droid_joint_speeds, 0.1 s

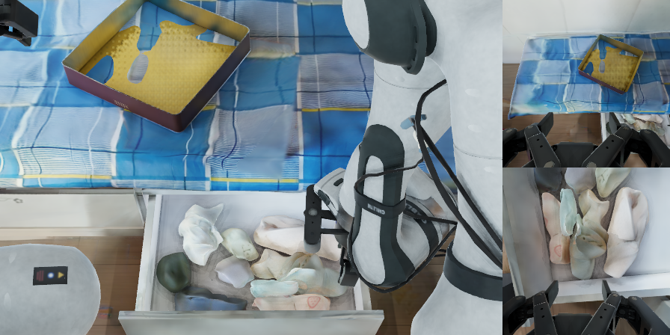R joints 24 37 -12 -161 -32 198 -41, 270 -177 -150, -4 3 -100, 100 -9 -4, 72. L joints 9 -64 4 -163 -3 127 12, 347 338 344, 48 0 -88, 0 -100 0, 89. Camera -199 -3 851, 57 1 -82, 2 -100 0

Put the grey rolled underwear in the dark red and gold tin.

[0.14, 0.08, -0.06, 0.02, 0.11, 0.04, 0.00, 0.18, 0.00, 0.00, 0.00, 0.00, 0.00, 0.00, 0.00, 0.01]
